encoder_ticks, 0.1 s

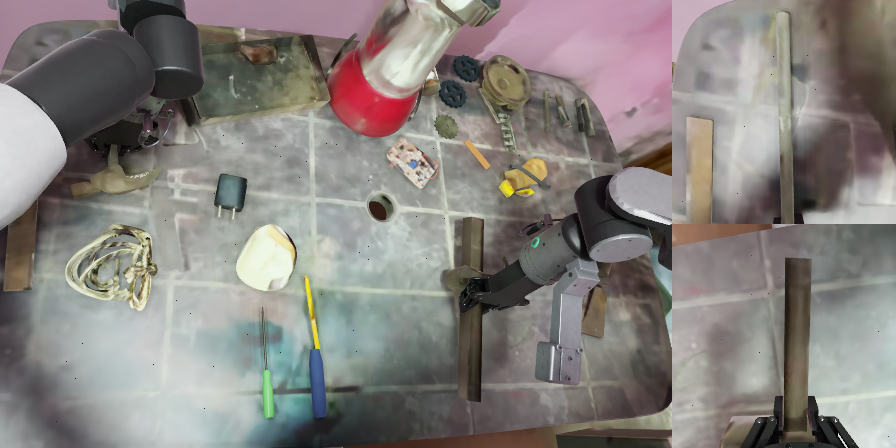R joints 97 69 -128 -118 -17 -27 63, 248 -259 65, -14 3 -99, 21 98 0, 22. L joints -67 30 89 -66 -142 43 71, 493 228 23, 5 18 -98, 8 -98 -18, 12. Camera 150 200 703, 31 -36 -88, -12 -93 34
3148,2833,594,707,1850,1735,2764,22,1282,2386,3060,1292,428,2541,2858,12

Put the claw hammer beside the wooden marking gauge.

3125,2817,604,734,1784,1620,2739,0,1251,2408,3052,1250,380,2543,2907,0
